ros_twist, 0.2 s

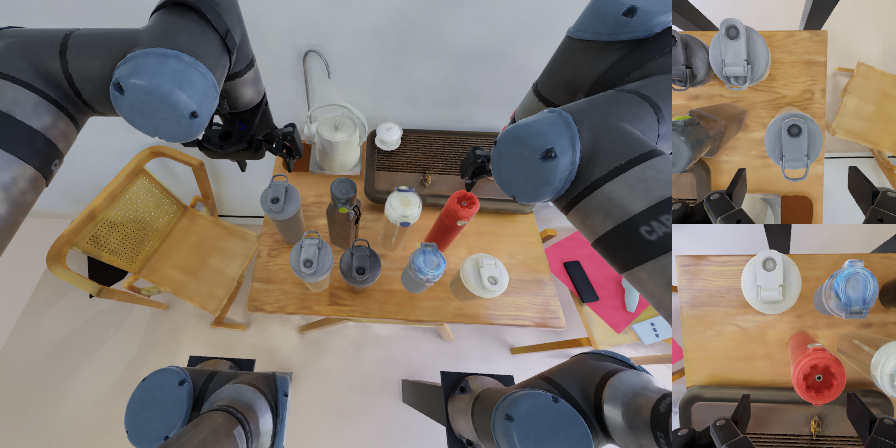R 402 -269 277, -1 0 -100, 0 100 0, 84. L 409 165 313, 0 0 -100, 0 100 0, 88. Camera 71 -2 752, 45 6 -89, 6 -100 -3

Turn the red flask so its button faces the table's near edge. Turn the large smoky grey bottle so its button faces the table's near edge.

right_twist: {linear: {x: -0.001, y: -0.013, z: 0.016}, angular: {x: 0.00, y: 0.00, z: 0.00}}
right_gripper: {position: 0.085}
left_twist: {linear: {x: -0.002, y: 0.068, z: -0.006}, angular: {x: 0.00, y: 0.00, z: 0.00}}
left_gripper: {position: 0.088}
